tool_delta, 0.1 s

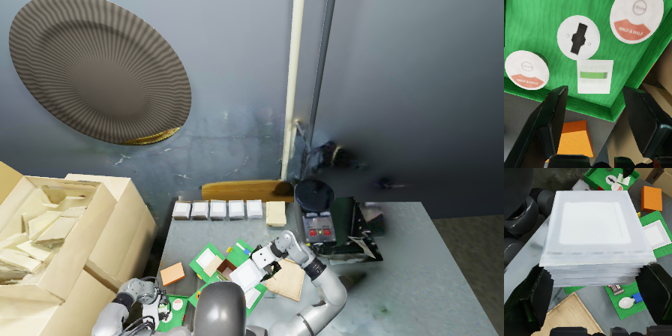R 22 826 268, -61 72 -33, -54 -8 84, 66. L -346 1023 202, -1 100 -4, -97 -2 -24, 48. Camera 1071, 1 75 66, 100 -1 0

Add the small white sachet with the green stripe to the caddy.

R514538517506462488459 L500500500500500500501
